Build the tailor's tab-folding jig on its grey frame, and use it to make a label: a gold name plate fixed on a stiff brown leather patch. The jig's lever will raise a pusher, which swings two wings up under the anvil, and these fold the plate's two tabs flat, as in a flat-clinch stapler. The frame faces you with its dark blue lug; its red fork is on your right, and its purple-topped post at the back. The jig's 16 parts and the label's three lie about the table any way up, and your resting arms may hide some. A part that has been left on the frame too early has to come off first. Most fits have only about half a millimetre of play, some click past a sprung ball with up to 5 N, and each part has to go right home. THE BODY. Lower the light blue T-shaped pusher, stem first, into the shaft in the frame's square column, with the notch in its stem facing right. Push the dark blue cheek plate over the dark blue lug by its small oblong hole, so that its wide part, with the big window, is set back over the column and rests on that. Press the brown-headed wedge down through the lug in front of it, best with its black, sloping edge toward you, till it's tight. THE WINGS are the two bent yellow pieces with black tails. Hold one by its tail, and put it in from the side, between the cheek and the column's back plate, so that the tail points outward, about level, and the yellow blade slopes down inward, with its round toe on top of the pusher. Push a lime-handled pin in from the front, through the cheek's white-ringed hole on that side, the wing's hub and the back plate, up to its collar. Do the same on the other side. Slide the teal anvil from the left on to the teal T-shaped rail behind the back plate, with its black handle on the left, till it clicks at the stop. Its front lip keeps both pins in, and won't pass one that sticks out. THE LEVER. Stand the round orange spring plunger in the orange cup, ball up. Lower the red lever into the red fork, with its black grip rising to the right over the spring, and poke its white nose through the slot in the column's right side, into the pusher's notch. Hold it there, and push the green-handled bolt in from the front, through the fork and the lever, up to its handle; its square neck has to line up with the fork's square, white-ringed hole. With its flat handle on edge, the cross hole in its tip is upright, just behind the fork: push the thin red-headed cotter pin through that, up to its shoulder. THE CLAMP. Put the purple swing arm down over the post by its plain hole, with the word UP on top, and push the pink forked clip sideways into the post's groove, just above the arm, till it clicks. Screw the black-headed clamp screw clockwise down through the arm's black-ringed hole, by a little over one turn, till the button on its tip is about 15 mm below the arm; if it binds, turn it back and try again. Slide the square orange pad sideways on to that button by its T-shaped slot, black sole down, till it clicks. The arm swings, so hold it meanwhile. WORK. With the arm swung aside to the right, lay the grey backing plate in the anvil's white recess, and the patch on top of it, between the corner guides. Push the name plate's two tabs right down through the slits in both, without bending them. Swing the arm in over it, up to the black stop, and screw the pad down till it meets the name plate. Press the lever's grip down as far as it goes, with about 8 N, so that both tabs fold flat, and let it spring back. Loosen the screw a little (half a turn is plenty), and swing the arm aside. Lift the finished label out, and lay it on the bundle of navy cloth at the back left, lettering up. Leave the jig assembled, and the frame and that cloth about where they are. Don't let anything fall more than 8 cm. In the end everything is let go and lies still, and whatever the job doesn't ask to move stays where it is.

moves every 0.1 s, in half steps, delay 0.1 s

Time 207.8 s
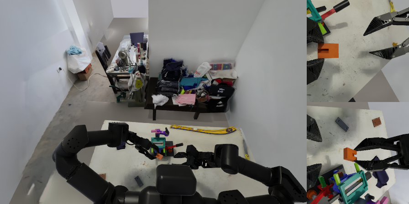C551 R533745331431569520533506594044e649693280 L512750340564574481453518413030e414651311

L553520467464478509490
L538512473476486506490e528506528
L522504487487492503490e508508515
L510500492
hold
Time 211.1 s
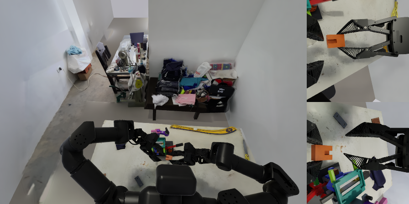C551 R531750339425565516525504597030e647699285 L518745337566567466459494409039e418653316

R573492611506488516490 L481492493482536452500e474626543
R561506618506490514490 L463486467479536447500e468632526
R522518616505492512490 L443484458478518438500
R494524614505494512490 L430486454474504435500
R467518584503494511490e452566568 L413500468474478443500
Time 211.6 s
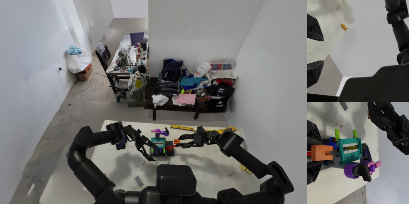C551 R544749367417554512514500599030e645703287 L509738330576524439435511425039e410680320

R460514564502496507490e454554556 L411508486476458450500
R459506530 L408522512481440472500e426566378
R466502509 L411538530484430491500e430538361
R481498503 L420534549490428508500
R492498500 L429538553490432520500
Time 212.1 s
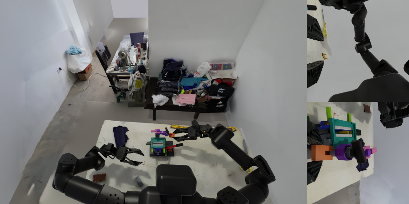C551 R537752378414550511512499599030e637712298 L487742333598493480481513403039e394698294

L439530558491436526500
L445526556488440528500
L458514549487446523500
L465510536486452521500e513478400
L476508518487466517500e510472432
